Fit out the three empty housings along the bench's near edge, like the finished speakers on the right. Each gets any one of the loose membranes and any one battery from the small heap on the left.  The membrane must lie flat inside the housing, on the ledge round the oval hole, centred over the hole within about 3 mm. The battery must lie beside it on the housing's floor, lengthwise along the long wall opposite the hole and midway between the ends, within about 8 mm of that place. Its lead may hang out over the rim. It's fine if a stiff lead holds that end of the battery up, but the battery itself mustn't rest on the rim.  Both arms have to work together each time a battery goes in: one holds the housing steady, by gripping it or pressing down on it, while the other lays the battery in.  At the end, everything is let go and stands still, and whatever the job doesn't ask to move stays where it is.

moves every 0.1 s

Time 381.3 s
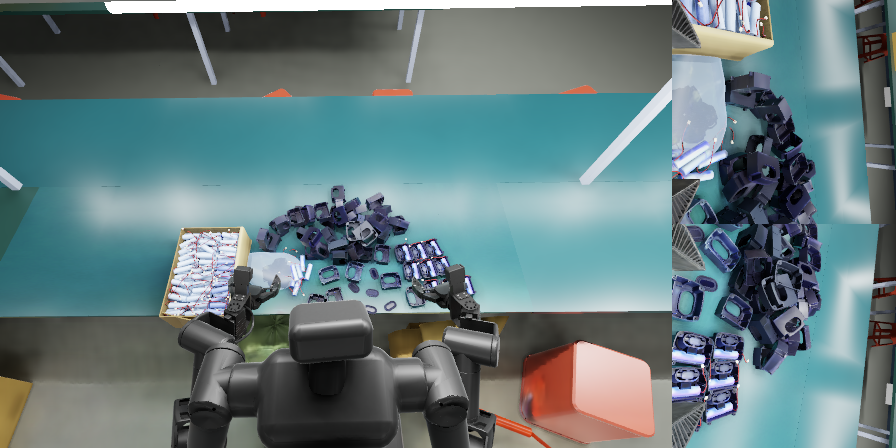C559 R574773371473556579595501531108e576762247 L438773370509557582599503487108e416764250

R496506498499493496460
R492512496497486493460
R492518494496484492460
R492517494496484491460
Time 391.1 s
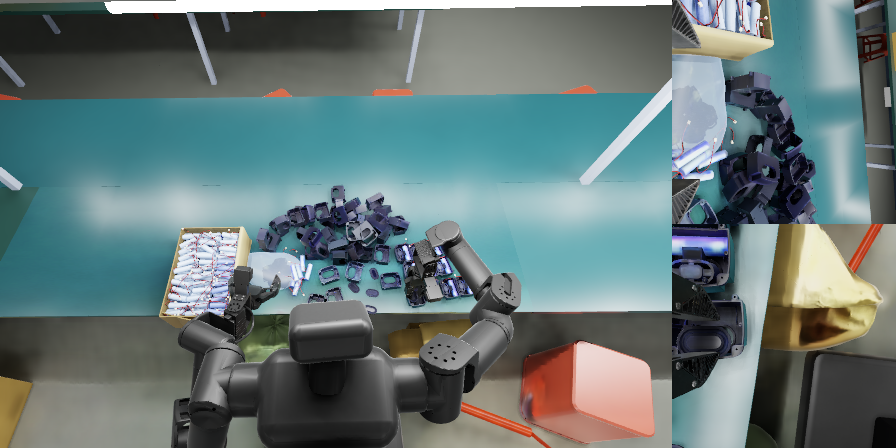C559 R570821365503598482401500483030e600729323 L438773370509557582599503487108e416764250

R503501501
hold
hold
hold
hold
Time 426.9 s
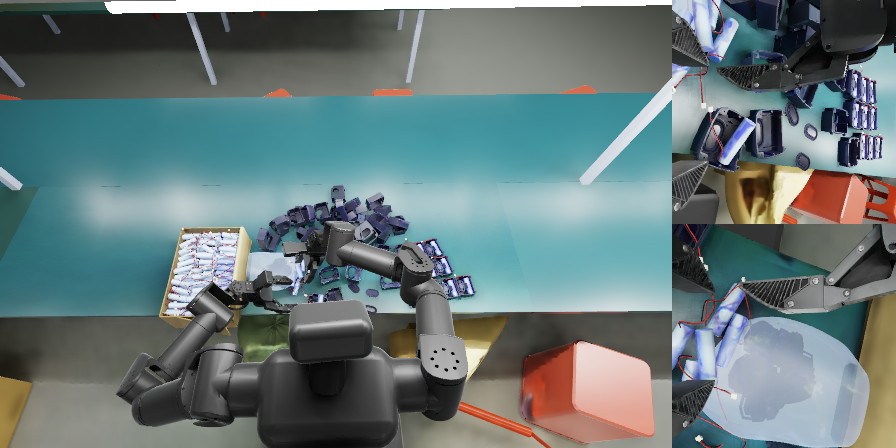C559 R463815387458590488473501596079e553730342 L463810363575563522528499404085e384746273

R492498514500496499500 L485492503500490501500
R495498510501497499500 L491493502500494501500
R496498505 L493493501500495500500
R498498501 L493493502500495500500
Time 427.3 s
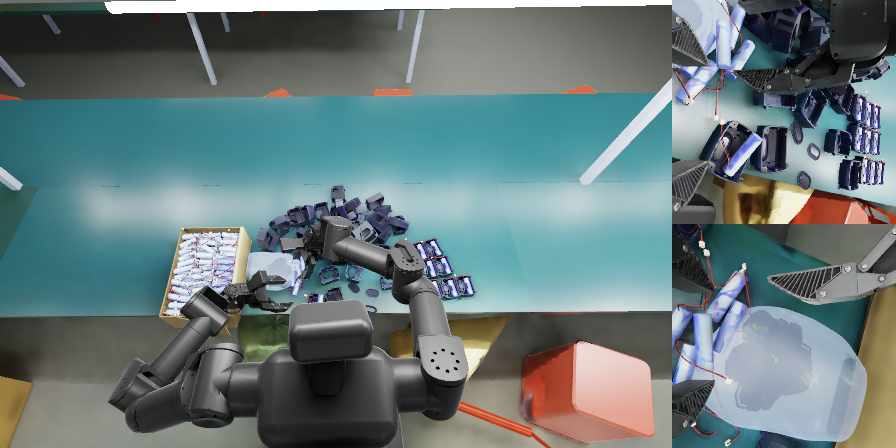C559 R461815390460591487470500595079e547728342 L458808364571564529538499408085e382744269

R498498500 L494494501500496500500
R498498500 L496494502501496500500
R499498500 L496495502500496500500
R499498500 L496495501500497499500
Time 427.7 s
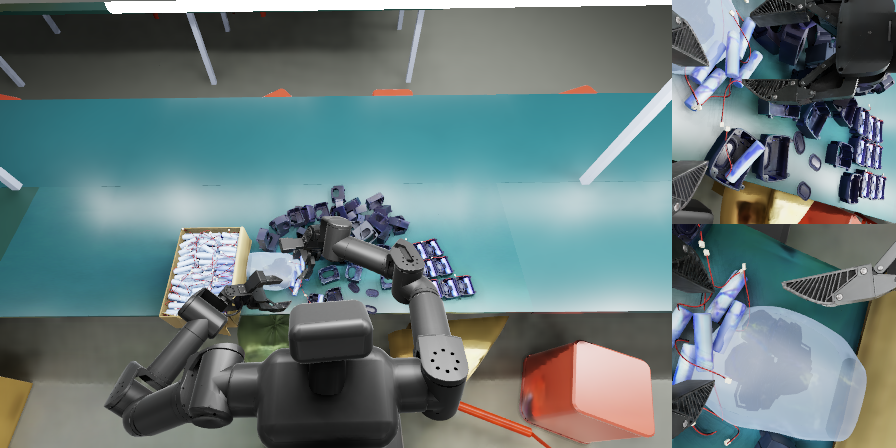C559 R461814390460591487469500595079e547728342 L456808365568565533544499410085e381743267

L496494502501497500500
L498495501
L500495500
L501496501
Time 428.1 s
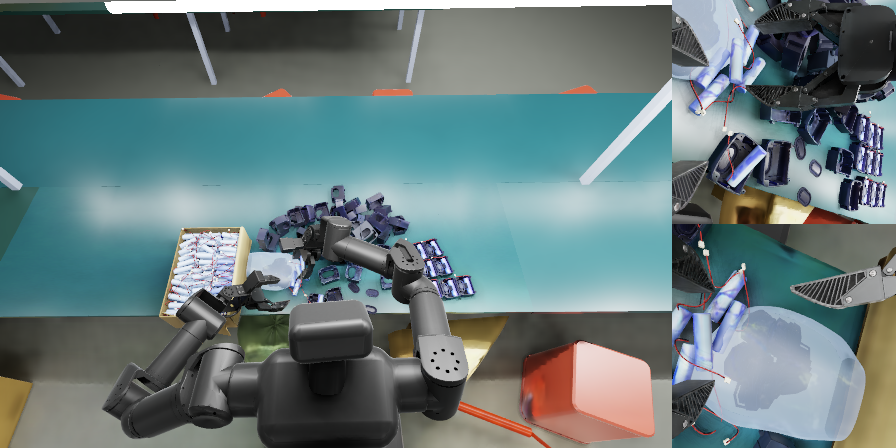C559 R461814390460591487469500595079e547728342 L454807365567565535546500411085e381742266

L502496501
L502496501
L502496501
L501497501
L501498501
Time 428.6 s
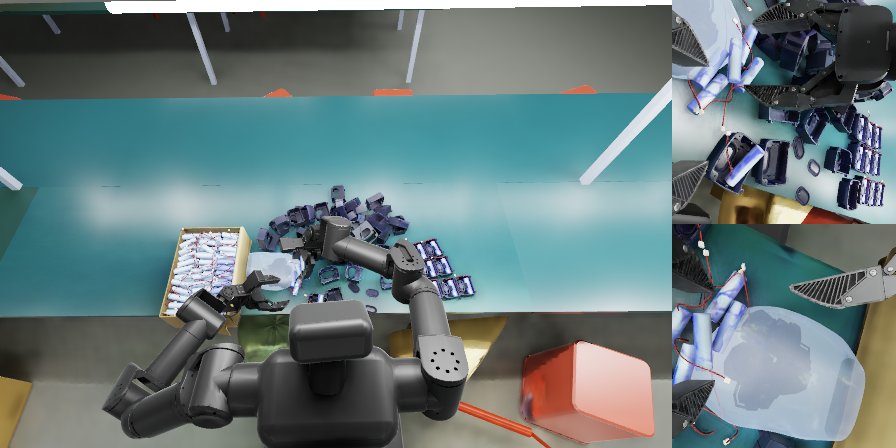C559 R461814390460591487469500595079e548728342 L455807365568565535546500411085e381742267

hold
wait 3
R507500488499506501500 L505501498500507498500
R515499476499511502500 L510502496500515497500
R520499469499512503500 L507506498500515499500
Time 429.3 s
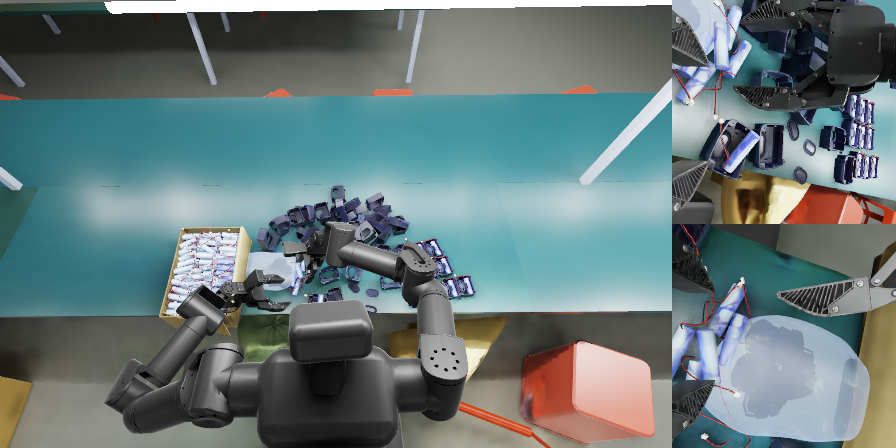C559 R465814385457590491480500598079e557731341 L458806364574563525533499406085e381743270

R520499467499513503500 L507506499500513500500
R517499470499511503500 L507505499500511499500
R517499470499510503500 L507504499500511498500
R518499470499512503500 L507505498500512499500
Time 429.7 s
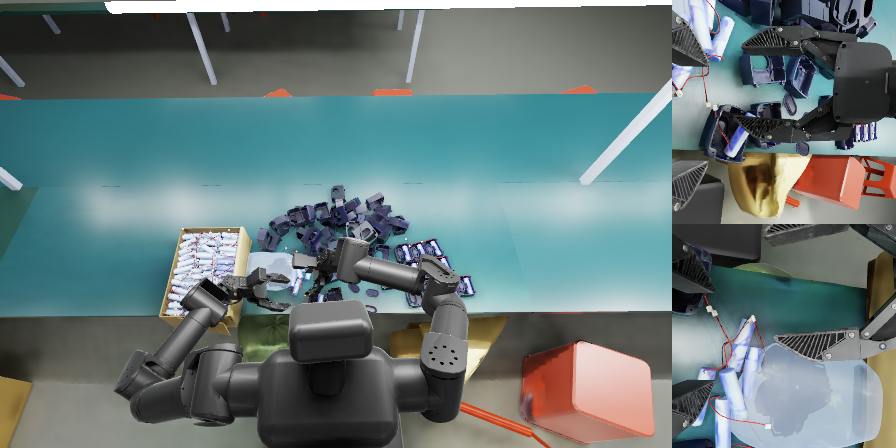C559 R472813374453588500497499600079e571737334 L461807362578561511515499401085e383745277

R517500471499511502500 L507504499501510499500
R517501470499512503500 L508504499501511498500
R517502471499513503500e519529465 L508505498500512499500
R516504473498511502500 L507505500500510499500
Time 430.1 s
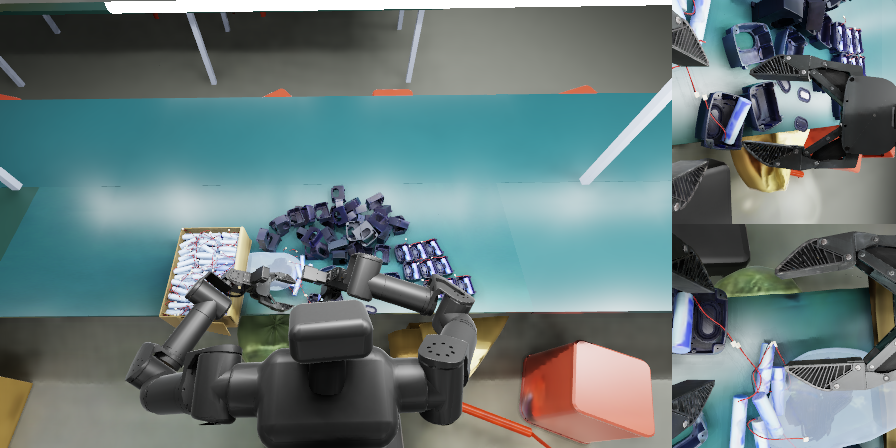C559 R479813363451587508514499599079e579746324 L464808361581559498498499400085e387748283

R508510481498506502500 L507504499500511499500
R505515490499503501500 L507506498500512499500
R505516494 L507505500500510499500
R503510496 L507506500500505499500
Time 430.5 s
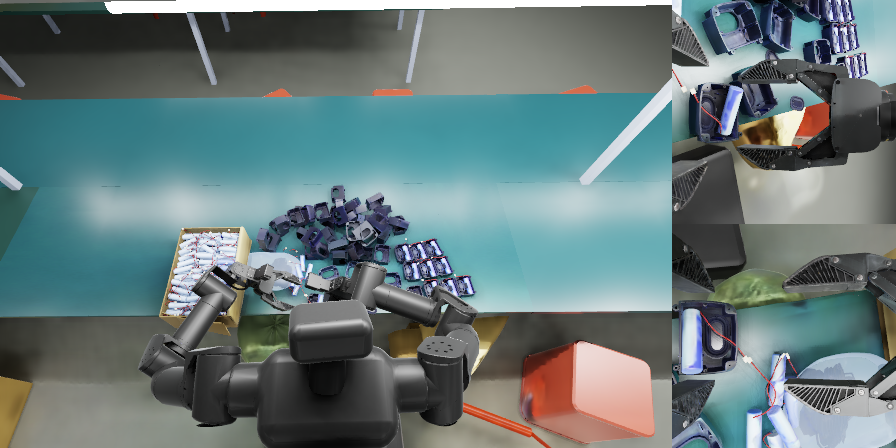C559 R480817359450586509518500598079e581751318 L467810360580558486483500401085e391751290

R503505498 L507507500
R502502500 L506507498
R502502500 L506506499
R501502500 L506506499
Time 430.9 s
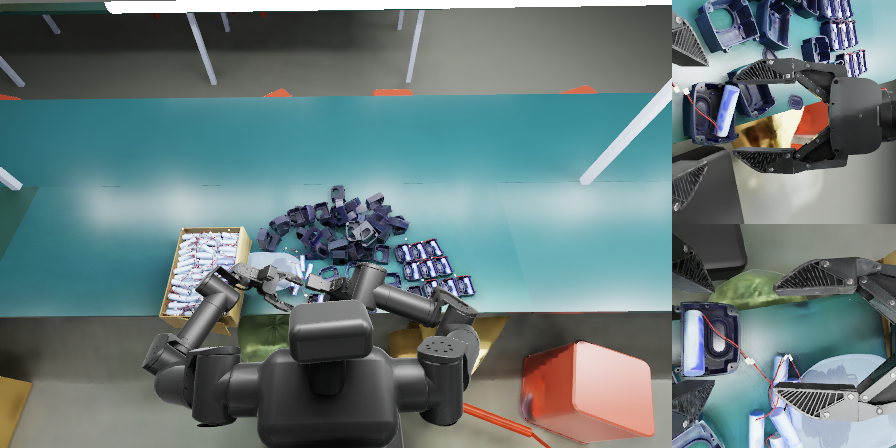C559 R480817359450586509518500598079e581751318 L469811360581557485482500402085e393752291

R501502500 L506506498
R501502499 L505506498
L504505498
Re503496503 L502504498
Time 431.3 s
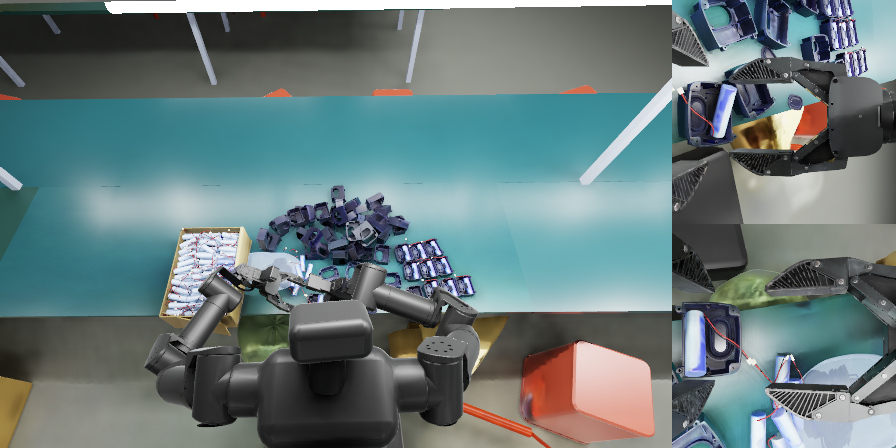C559 R481818358451586509519501598079e581751317 L471812360581557485482500402085e393753291

Re502496504 L500504499
R501499503 L500503499
L501503499
L501502499
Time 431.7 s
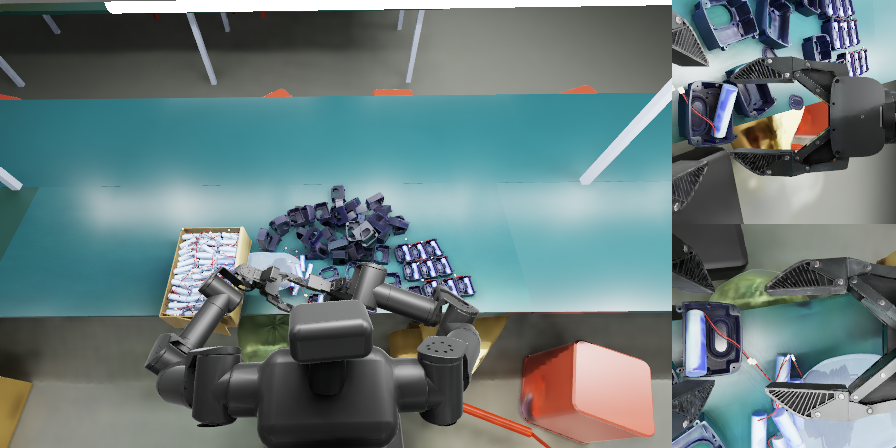C559 R481818359451587509519500598079e581750318 L471813360581557485482500402085e394753291

hold
hold
hold
hold
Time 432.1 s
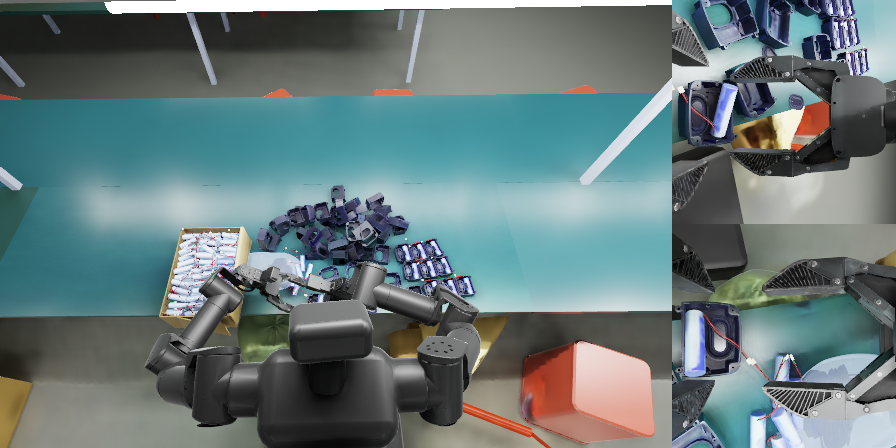C559 R481818359451586509519500598079e581750318 L471813360581557485482500402085e394753291

R500502500 L507506499500500500468
R500504500 L515510498500499501468
R500505499 L519511497499499500475
R500505499 L516508497500500499491
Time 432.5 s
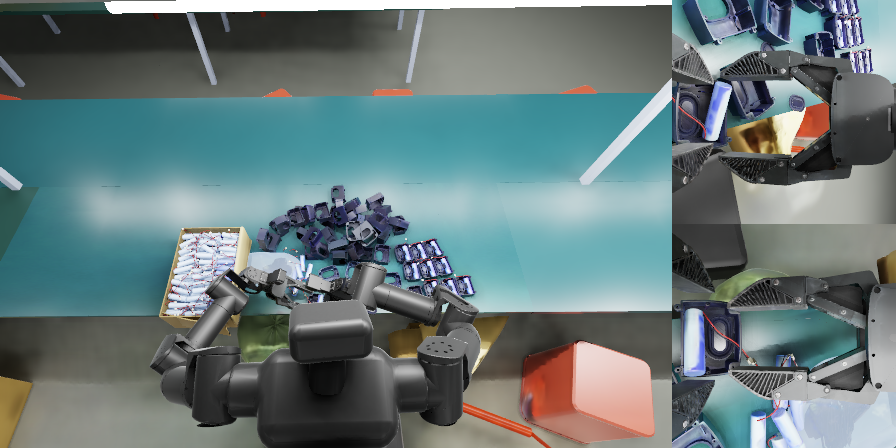C559 R481819359451586509519500598079e581750318 L477817359580558486483500401055e396755291

R500504499 L510506498
R500504499 L504505499
R500504498 L501507500
R500505498 L500507500
